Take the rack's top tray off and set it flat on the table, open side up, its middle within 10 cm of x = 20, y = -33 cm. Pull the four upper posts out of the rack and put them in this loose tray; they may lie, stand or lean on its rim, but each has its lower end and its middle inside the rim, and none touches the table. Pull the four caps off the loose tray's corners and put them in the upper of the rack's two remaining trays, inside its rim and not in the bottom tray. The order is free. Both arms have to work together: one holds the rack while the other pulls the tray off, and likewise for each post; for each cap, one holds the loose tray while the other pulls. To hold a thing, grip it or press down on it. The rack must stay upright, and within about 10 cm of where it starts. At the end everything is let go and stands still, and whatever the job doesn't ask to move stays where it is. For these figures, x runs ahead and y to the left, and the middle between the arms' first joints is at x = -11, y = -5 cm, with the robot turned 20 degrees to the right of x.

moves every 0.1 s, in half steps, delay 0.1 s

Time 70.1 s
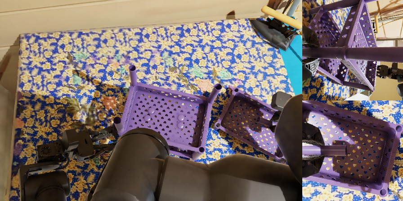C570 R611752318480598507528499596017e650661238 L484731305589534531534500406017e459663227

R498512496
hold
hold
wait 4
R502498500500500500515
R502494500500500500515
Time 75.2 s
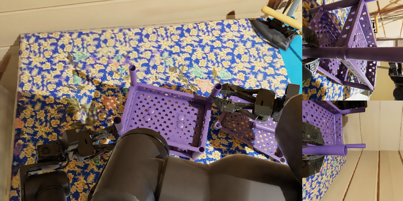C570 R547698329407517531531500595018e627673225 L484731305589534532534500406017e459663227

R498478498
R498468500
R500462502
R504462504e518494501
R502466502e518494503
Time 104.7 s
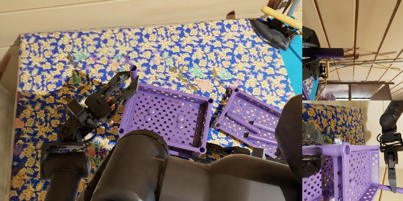C570 R536730290409533525527500596018e633668208 L492695345571491570570500428017e452659230

L500502500500500500483
L498502498500500500483
L498494498
L498488498
L498478498
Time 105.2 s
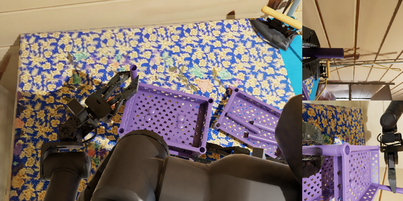C570 R536730290409533525527500596018e633668208 L492695345571492570570500428017e451658229

L498470500
L498464500
L498470498
L496470498
L496470498
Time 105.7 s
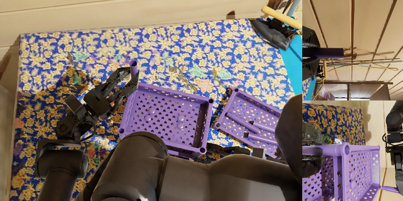C570 R536730290409533525527499596018e633668208 L493687345571492569570500428017e449655227

L496472498
L498486498
L498496498
hold
hold
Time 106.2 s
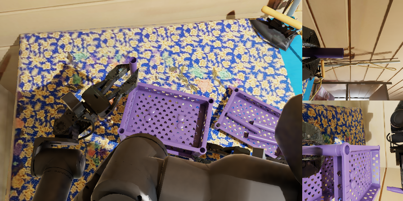C570 R536730290409533525527499596018e633668208 L492684344571492569570500428017e447654228

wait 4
L526502502500506500490e503508508
L600508499500526504490e508526532
L686508491505550510490e512544561
L733502482509566515490e516554591
L740500468514570525490e521552607
L714498459520566533490e524542611
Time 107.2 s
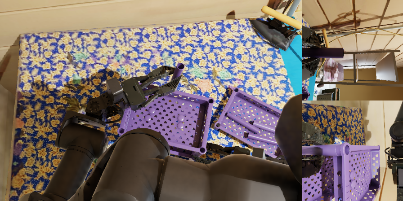C570 R536730290409533525527499596018e633668208 L537689339595503532532510406017e450661240

L668500460522558533490e521530605
L616502472522542529490e518518589
L565500486515524519490e510508555
L526496494507510508490e504502526
L506498500
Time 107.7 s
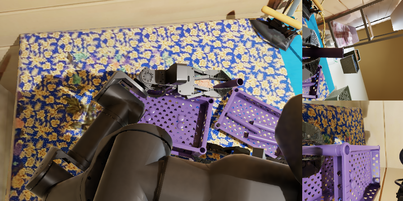C570 R536730290409533525527499596018e633668208 L563690333598521503497526403017e454667259

hold
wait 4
L506506498498502500490e504502504
L521520491496506504490e511506513
L543538483491508511490e522512523
L564550474487512515490e532516534
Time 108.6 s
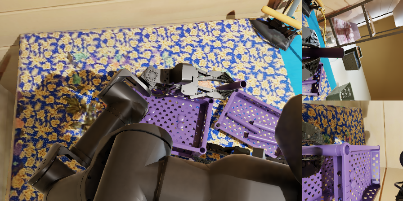C570 R536730290409533525527499596018e633668208 L567695331596526499493523403017e456668263

L580560462487518517490e543518545
L587568452488522523490e552518557
L589574446488524529490e557514564
L582574442492526535490e561510570
L570578443499526540490e565504574
